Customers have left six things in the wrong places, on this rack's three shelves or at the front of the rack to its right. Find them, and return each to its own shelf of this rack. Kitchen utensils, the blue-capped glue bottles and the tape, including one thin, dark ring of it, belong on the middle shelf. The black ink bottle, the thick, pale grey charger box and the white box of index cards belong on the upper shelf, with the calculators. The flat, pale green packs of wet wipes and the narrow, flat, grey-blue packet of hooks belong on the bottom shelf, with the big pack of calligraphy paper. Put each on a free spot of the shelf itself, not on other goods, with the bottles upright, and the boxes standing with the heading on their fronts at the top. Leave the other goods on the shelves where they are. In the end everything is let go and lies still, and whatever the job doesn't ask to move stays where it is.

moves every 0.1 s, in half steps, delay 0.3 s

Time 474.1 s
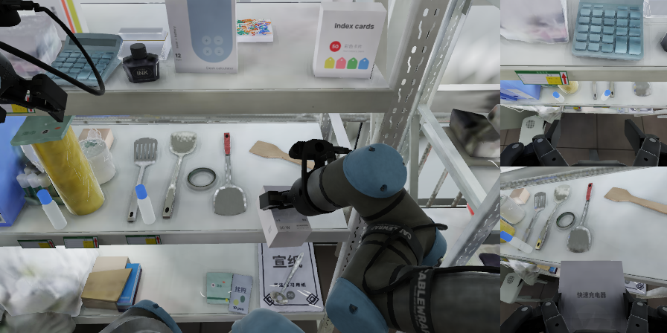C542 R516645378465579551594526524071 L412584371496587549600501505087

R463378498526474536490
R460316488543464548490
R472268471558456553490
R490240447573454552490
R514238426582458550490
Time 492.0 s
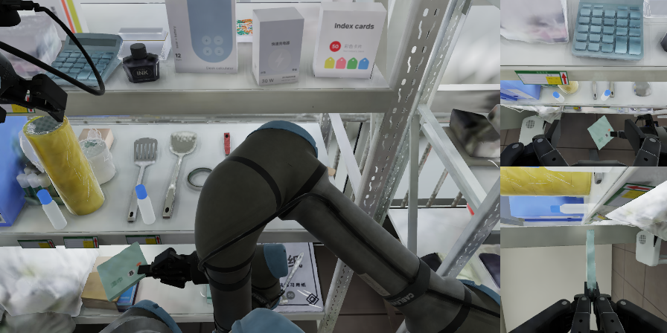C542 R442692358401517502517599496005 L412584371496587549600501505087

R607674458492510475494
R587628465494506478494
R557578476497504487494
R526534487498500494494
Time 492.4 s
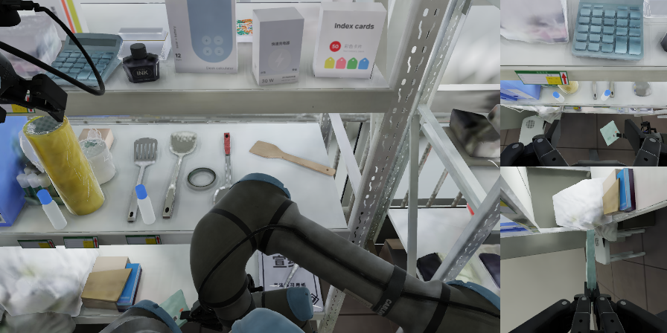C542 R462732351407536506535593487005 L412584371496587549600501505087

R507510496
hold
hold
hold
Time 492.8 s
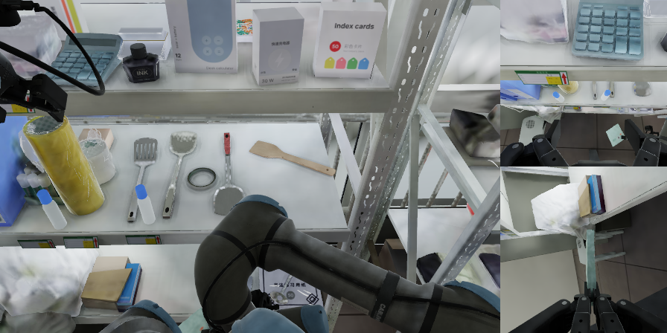C542 R469742348409541507540591485005 L412584371496587549600501505087

R495508507501504499494
R483530529500510497494
R464562559500518494494
R448592589500528494494
R434610612503536492494
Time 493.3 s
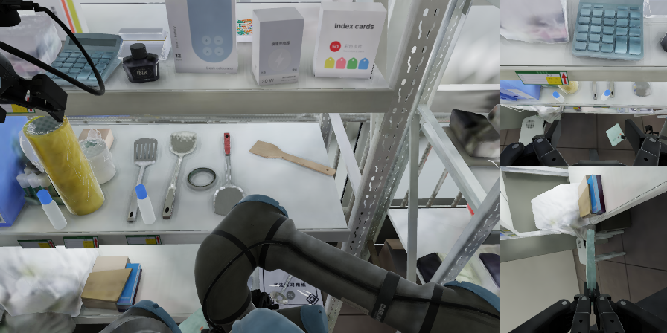C542 R468743350409541509540590485005 L412584371496587549600501505087

R425622629503544492494
R420622638503548492494
R420618641505552493494
R421606637506552495494
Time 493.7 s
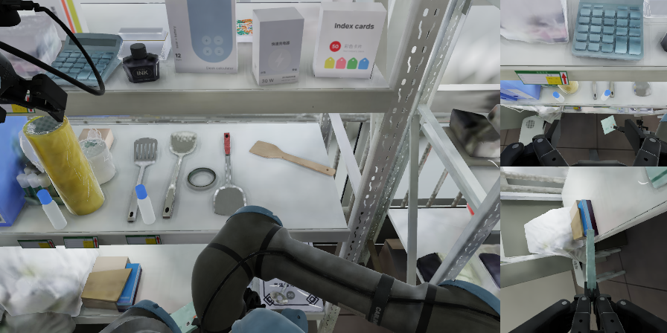C542 R457761369415545528540589477005 L412584371496587549600501505087

R427590629507552496494
R434572615507550499494
R445552600508548500494
R454536581507542502494
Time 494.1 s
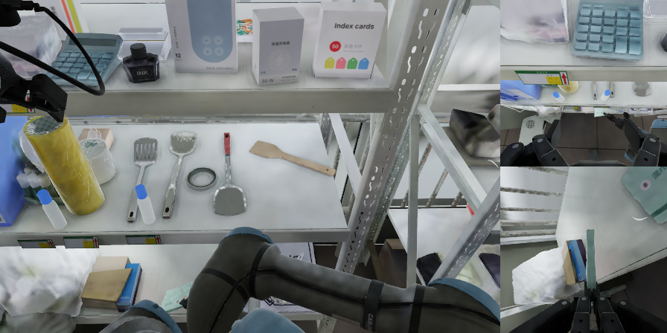C542 R442780394431546555534589468005 L412584371496587549600501505087

R465522560507534502494
R475514541507526502494
R486508523506516500494
R495506510503508500494
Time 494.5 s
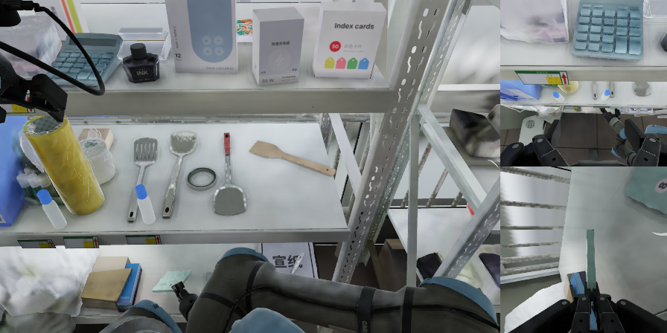C542 R433787411448543574524591465005 L412584371496587549600501505087

hold
R500504497
R500502497
R500502497
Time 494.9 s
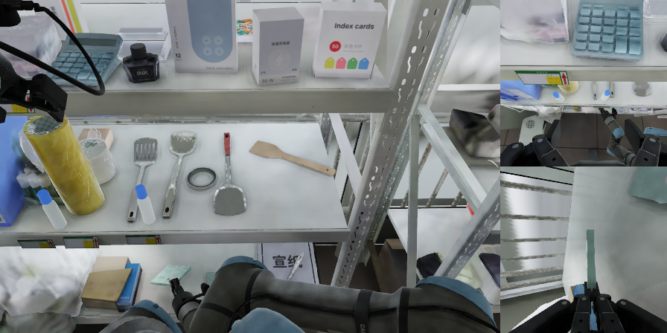C542 R431788414454540579521592465005 L412584371496587549600501505087

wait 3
R500514500
R500538500
R500548500
R500532500
R500510500
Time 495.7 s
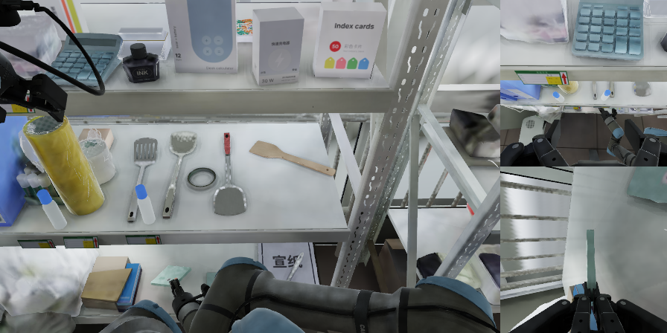C542 R431791414454540579521591465005 L412584371496587549600501505087

hold
hold
hold
R500498500500500500530
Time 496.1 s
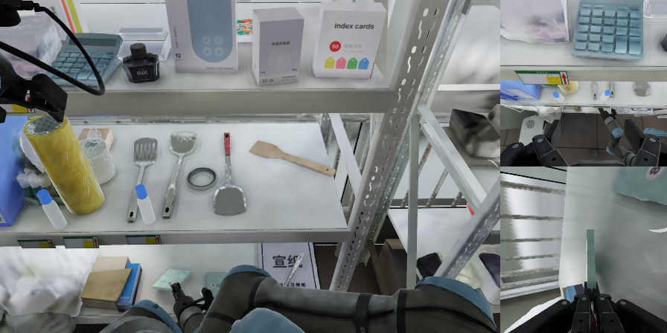C542 R431795414454540579521591465005 L412584371496587549600501505087

R500498500500500500531
R500498500500500500531
R496496501500500500519
R499504499493498498508
R504514496488498495500
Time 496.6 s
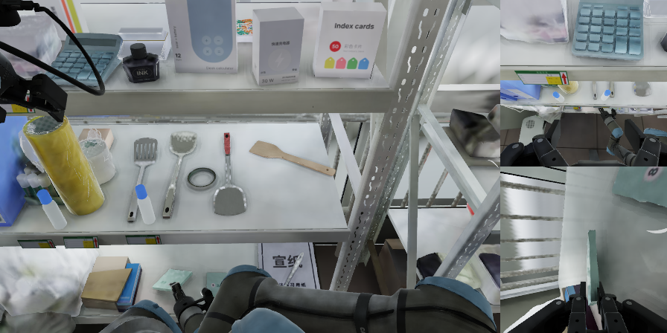C542 R432795414454541579521591465028 L412584371496587549600501505087

R513522491484496491500
R522522489482496489500
R519516488485496489500
R522508489489496494500
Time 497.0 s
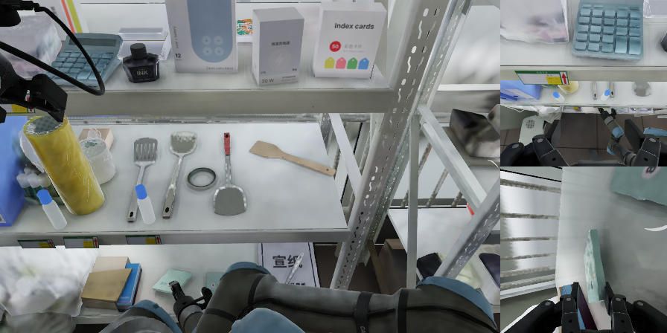C542 R432797413454546576524589460036 L412584371496587549600501505087

R523502487495496497500
R531500483495496497500
R526500485495496497500
R538484488
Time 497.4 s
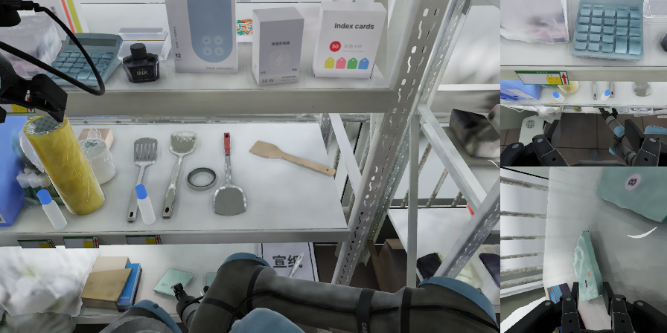C542 R436799410454554570529584454036 L412584371496587549600501505087

R548468494
R569450505502498490500
R578444516504494480500
R592436528505492469500
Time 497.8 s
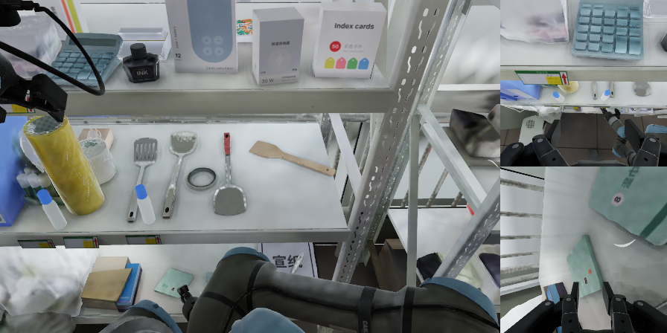C542 R442796407454556568531583453036 L412584371496587549600501505087

R594434534505490466500
R597432537505490463500
R599432535505488463500
R599432535505488463509
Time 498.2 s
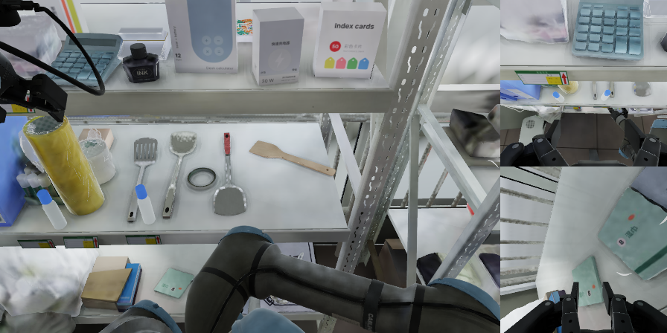C542 R457786411460561568545578457036 L412584371496587549600501505087

R600432537505488463509
R597434537506490465509
R597434537506490465500
R587440532506492468500
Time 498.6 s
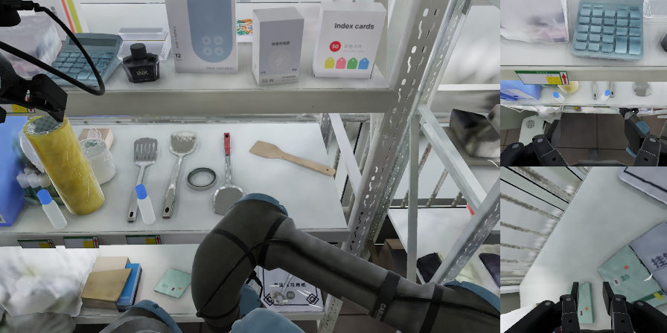C542 R474774418470567567565566463044 L412584371496587549600501505087

R582446529505492469500
R547470517502496482500
R524486508500498492500
hold
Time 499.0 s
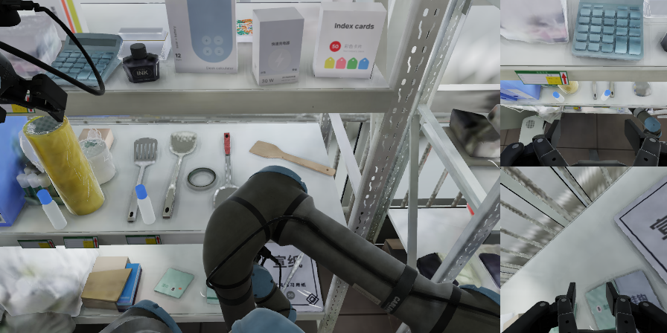C542 R490763423480570569579553469044 L412584371496587549600501505087

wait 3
R520518501499504493500
R568560507497514476500
R631608506497526452500
R680634501498532432500
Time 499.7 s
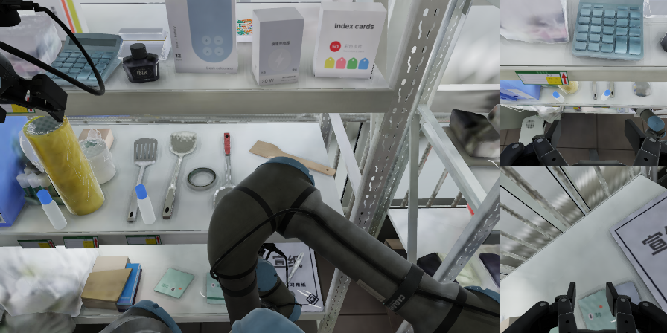C542 R493761424482571568582549470044 L412584371496587549600501505087

R695622490500530425500
R672592486501522432500
R620556487501514451500
R557526492501506477500
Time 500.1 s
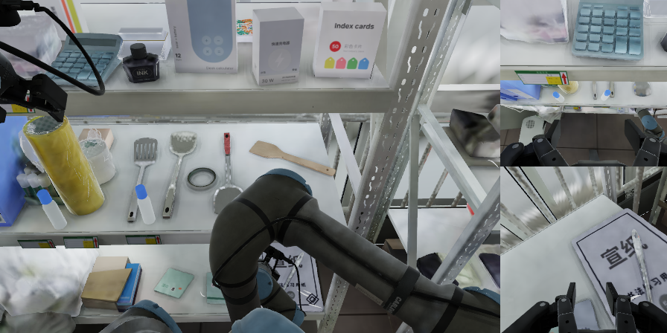C542 R520781425520571568587518455044 L412584371496587549600501505087

R516508497500502494500
hold
R503502497
hold
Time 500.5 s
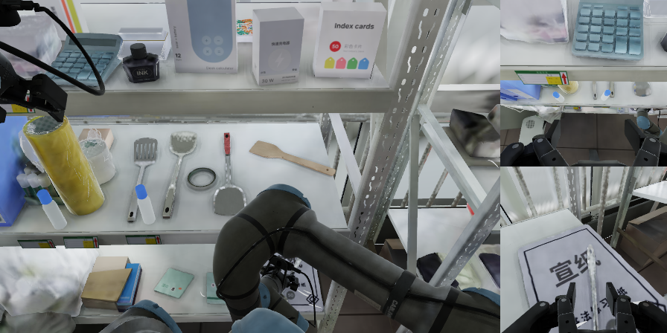C542 R535788423538564566587501450044 L412584371496587549600501505087

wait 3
R507528507
R519580521
R525600526500498500500
R519568515
R507520505
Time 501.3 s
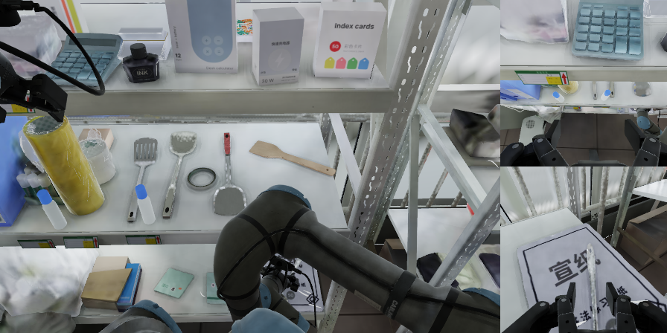C542 R536793425538564566586500450044 L412584371496587549600501505087

hold
hold
hold
R499500501
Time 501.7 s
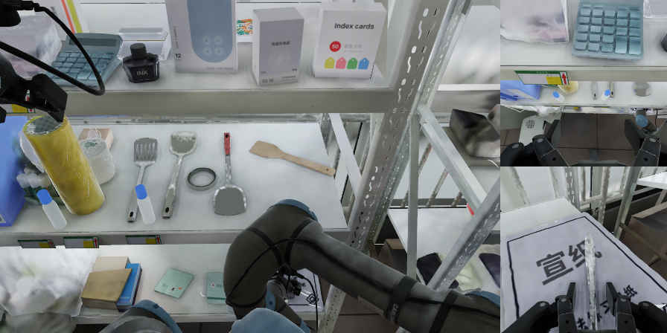C542 R538801427538564567587500450044 L412584371496587549600501505087

R497502500
R497504500
R499506499
R501508499
R501508499
R501508499
R500508497
R502508496
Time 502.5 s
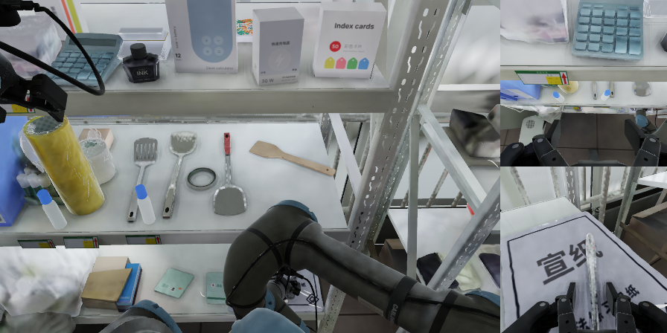C542 R538802427538564567587501450044 L412584371496587549600501505087

R500508497
R501508499
R500500500
R500500500
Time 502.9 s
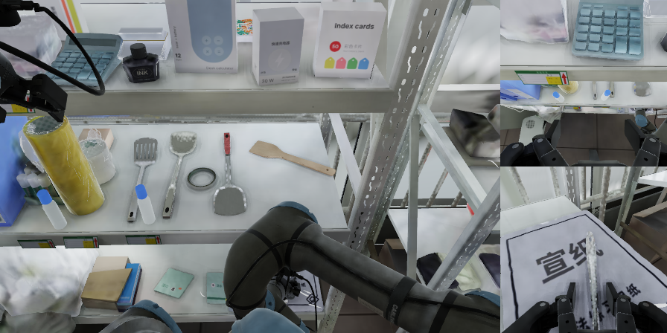C542 R538803427538564567587501450044 L412584371496587549600501505087

hold
hold
R503498497
R504496496
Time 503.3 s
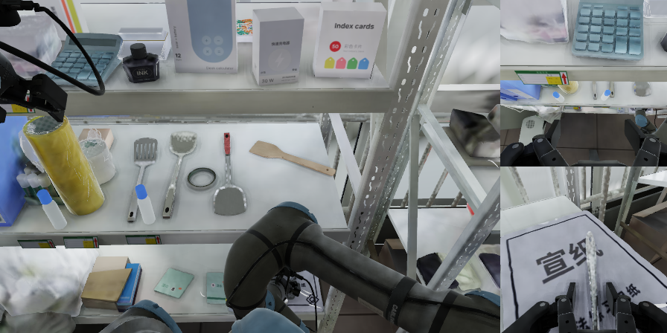C542 R538803427538564567587500450044 L412584371496587549600501505087

R503496497500500500460
R500496500500500500460
R499498501500500500460
R500498500500500500471
R500500500500500500485
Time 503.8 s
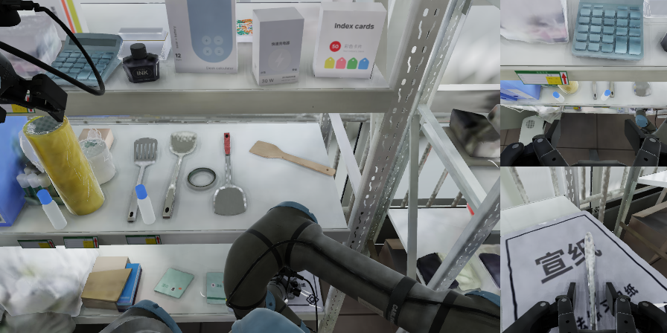C542 R539803426538564567587500450029 L412584371496587549600501505087

R500500500500500500490
R499500501500500500490
R500500500500500500490
hold
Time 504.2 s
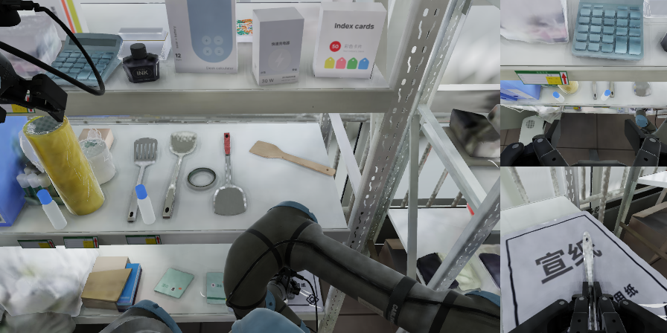C542 R539803426538564566587500450010 L412584371496587549600501505087

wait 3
R499480499
R499462496
R492444475497496500490
R484442455493492501490
R476436428489486502490
R472434415486484502490
R472432405486482502490
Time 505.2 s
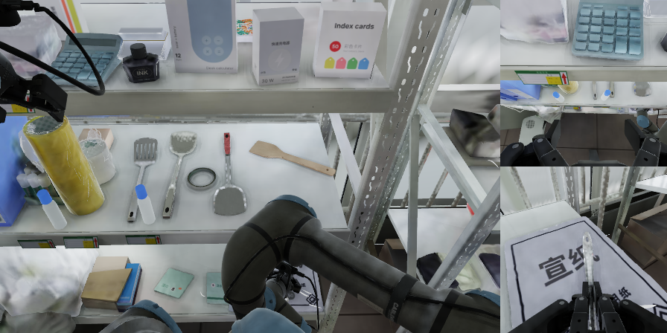C542 R538795423537566566588499452010 L412584371496587549600501505087

R472434405484482501490
R474440413486484502490
R475444421486486502490
R483466454493492501490
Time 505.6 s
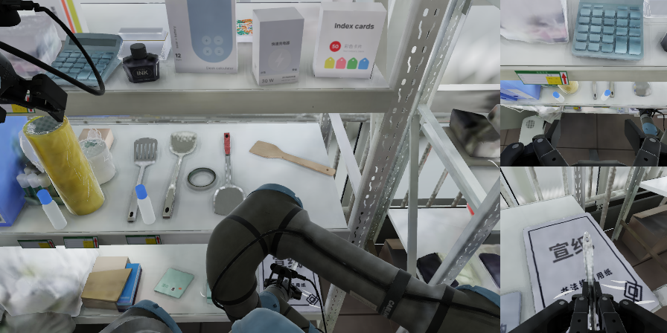C542 R534783407529572563592496462010 L412584371496587549600501505087

R491484481
hold
hold
hold
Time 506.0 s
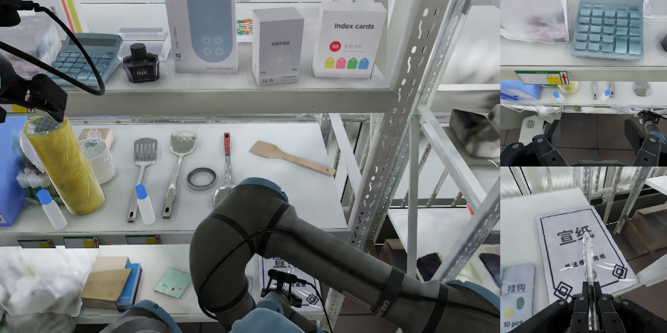C542 R530776397525576561595495468010 L412584371496587549600501505087

R493500495499496501490
R474492489493488507490
R441478475488476513490
R406456463483462520490
R377434449481448527490
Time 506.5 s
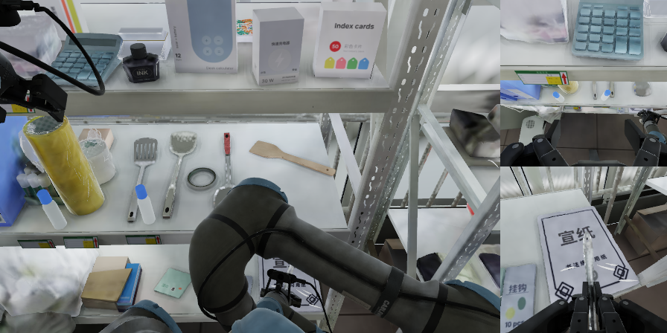C542 R529776396523577560595495470010 L412584371496587549600501505087

R356410435481434533490
R343386417487424536490
R339358400492414539490
R348336384502410541490
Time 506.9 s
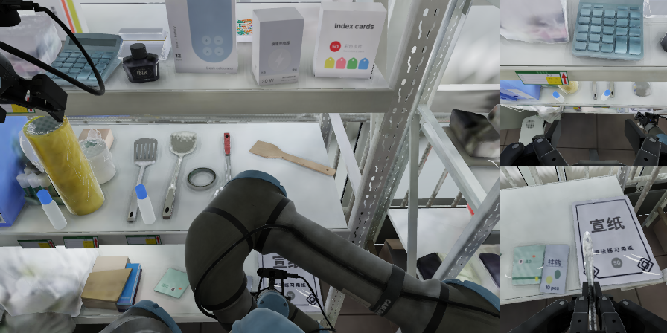C542 R510766388493584553600508499010 L412584371496587549600501505087

R363316373509406543490
R386310363517410544490
R410310363522416542490
R438326370523426541490
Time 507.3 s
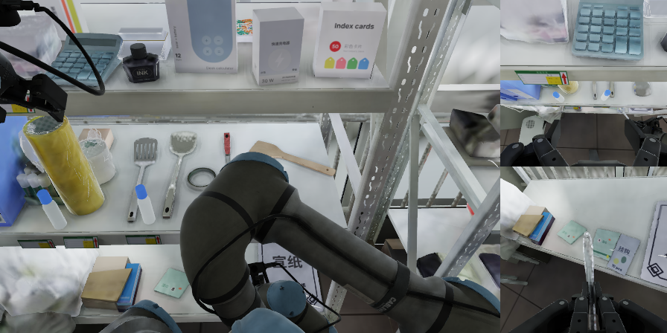C542 R482738368448577536581532550010 L412584371496587549600501505087

R461348387523438535490
R478384412520452528490
R489426443513470518490
R496468474505486509490
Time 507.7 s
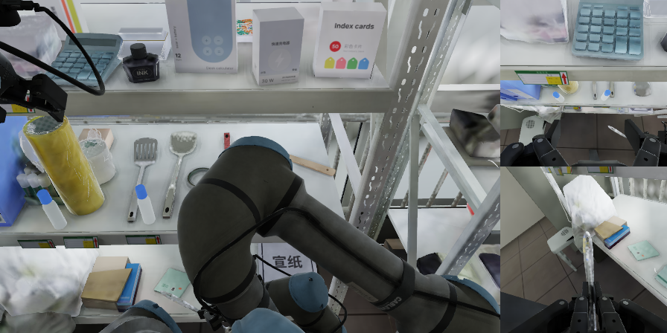C542 R469706345418557512538538584010 L412584371496587549600501505087

R499490493
hold
hold
hold
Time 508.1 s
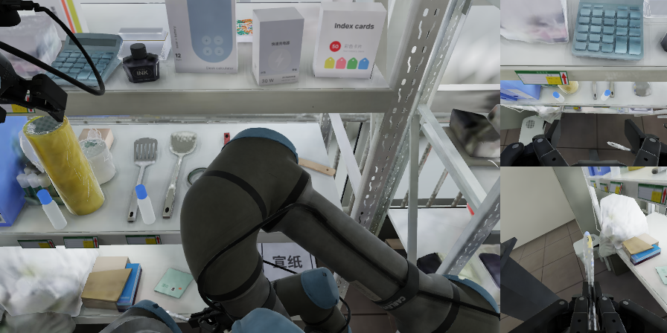C542 R468697338413549503524535591010 L412584371496587549600501505087

R502492520503506500490
R507472571509518498490
R522442641516534497490
R545408701524548494490
R579386730529558493490
R613372729529562490490
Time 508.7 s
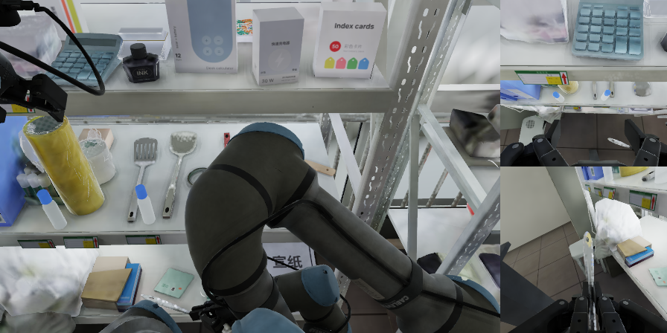C542 R469693349415550514533531589010 L412584371496587549600501505087

R634374702526558490490
R628390653519546491490
R592424595513530494490
R546464542506514498490
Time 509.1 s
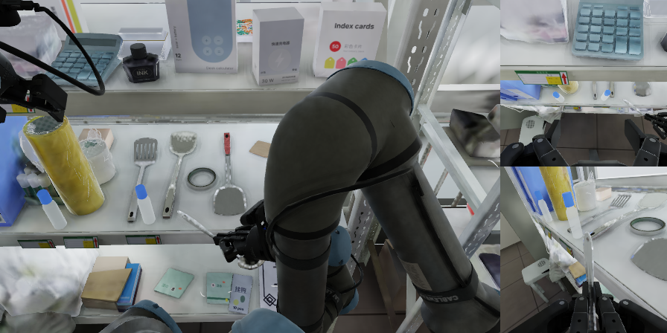C542 R487672389430549551564514575010 L412584371496587549600501505087

R511492509
hold
hold
hold
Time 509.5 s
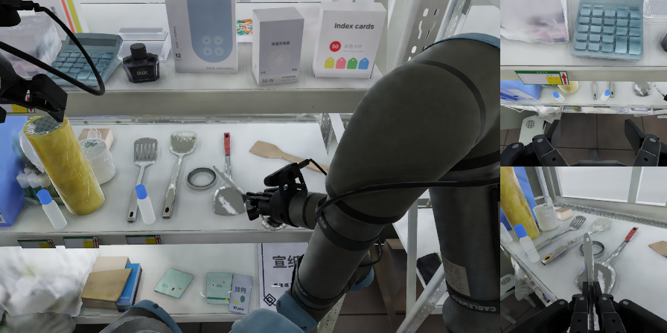C542 R498663401438548563574508567010 L412584371496587549600501505087

R506510519497506497490
R524536567492518488490
R552566622487532479490
R579584655483538475490
R586578645483538475490
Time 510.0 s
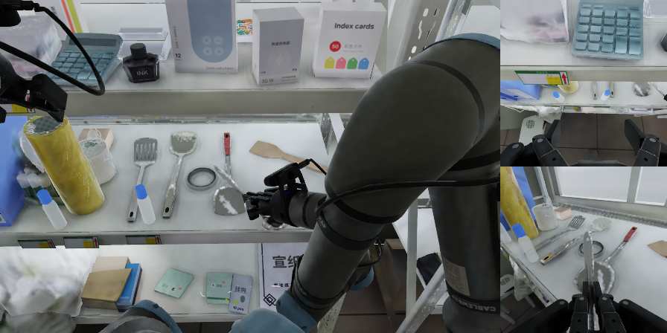C542 R500665404442550564577508564010 L412584371496587549600501505087

R568556603487528482490
R535526549494514490490
R511508512
hold
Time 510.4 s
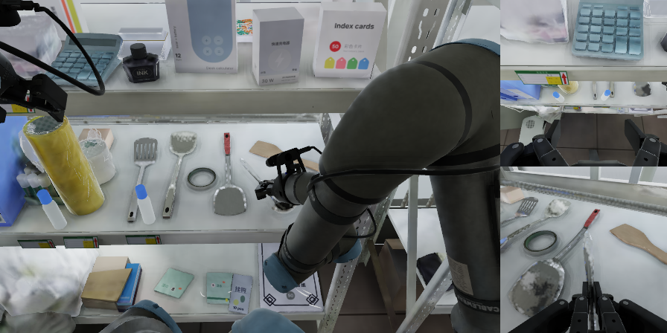C542 R513678429465563569589500545010 L412584371496587549600501505087

hold
hold
R501510501
R500532500
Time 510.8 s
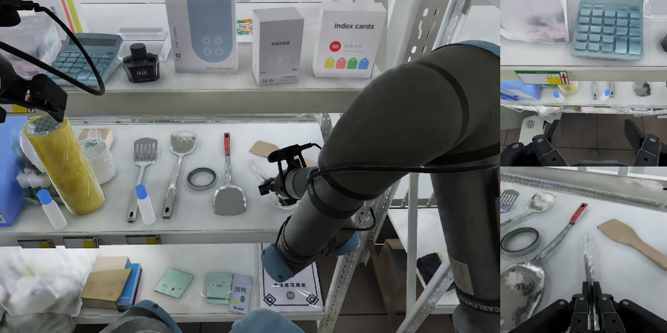C542 R514679431467565569590500544010 L412584371496587549600501505087

R500542500
R500530500
R499510501
hold
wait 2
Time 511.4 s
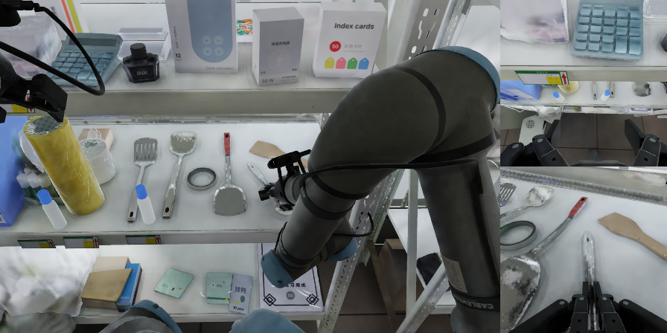C542 R515684431467565569590500544010 L412584371496587549600501505087

R500500500500500500519
R500500500500500500519
R500498500501500501519
R500498500501500501510
hold
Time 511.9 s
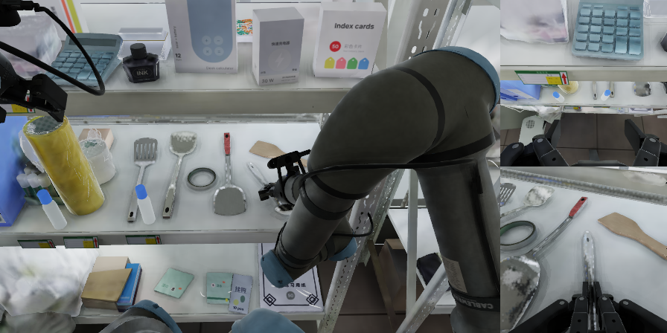C542 R514685431467565569590500544019 L412584371496587549600501505087

hold
R501482499
R501462499
R500430497
